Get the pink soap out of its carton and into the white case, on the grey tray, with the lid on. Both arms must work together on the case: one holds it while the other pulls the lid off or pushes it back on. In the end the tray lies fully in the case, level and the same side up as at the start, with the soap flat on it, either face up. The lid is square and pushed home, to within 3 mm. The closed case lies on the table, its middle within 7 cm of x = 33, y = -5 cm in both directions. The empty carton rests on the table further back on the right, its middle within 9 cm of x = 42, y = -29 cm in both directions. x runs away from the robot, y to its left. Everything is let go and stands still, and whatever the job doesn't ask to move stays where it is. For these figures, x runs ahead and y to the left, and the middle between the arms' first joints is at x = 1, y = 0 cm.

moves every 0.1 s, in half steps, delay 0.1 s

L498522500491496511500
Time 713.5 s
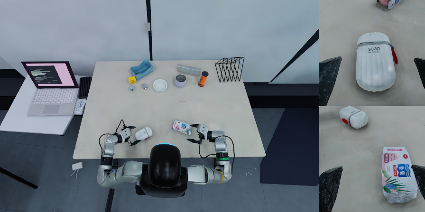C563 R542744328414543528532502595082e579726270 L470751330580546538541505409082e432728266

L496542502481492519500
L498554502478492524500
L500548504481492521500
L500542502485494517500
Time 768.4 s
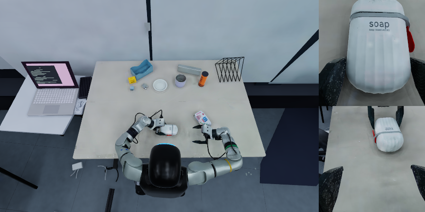C563 R549747325413547511514503599081e584702282 L512766341576564492492497400067e451725307

hold
hold
hold
L500500500500500502516
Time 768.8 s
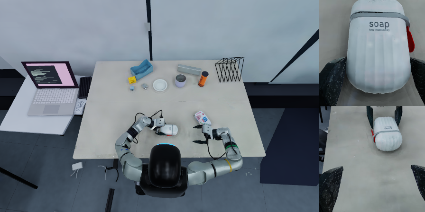C563 R550747325413548511514503599081e584702282 L512766341576565492492497400067e451725307

L500500500500500502516
L500500498500500500513
hold
hold
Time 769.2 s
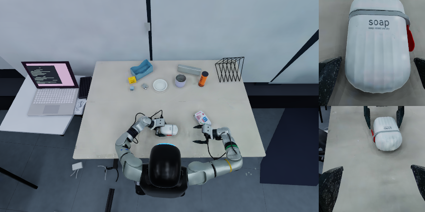C563 R550747325413548511514503599081e584702282 L512767341575565492492497400081e451725307

hold
hold
L476474504
L454448505
L442422504
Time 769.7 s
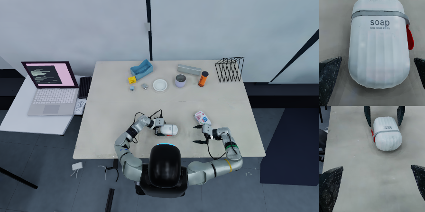C563 R550747325413548511514503599081e584702282 L508764342575566493493498400081e448723307

L452404501
L474432500
L492468497
L502490498
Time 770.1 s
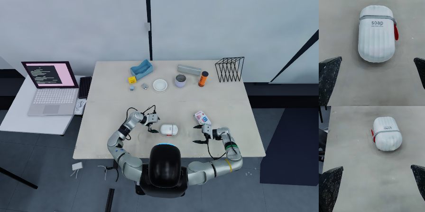C563 R550747325413548511514503599081e584702282 L502752342575566493492498400081e442718306

L500494500
L500496502
L500496502
L500496502
hold
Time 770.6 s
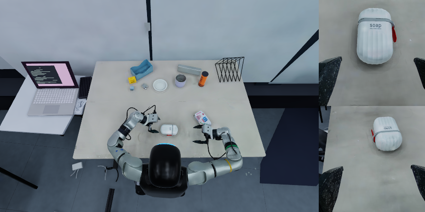C563 R550747325413548511514503599081e584702282 L502752342575565492492498400081e442717306

hold
hold
hold
hold
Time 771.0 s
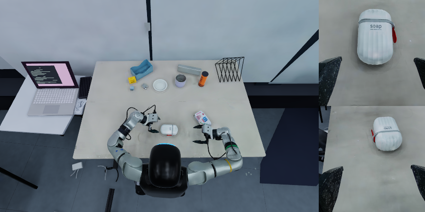C563 R550747325413548511514503599081e584702282 L502752342576565492492497400081e442717307

hold
hold
hold
hold
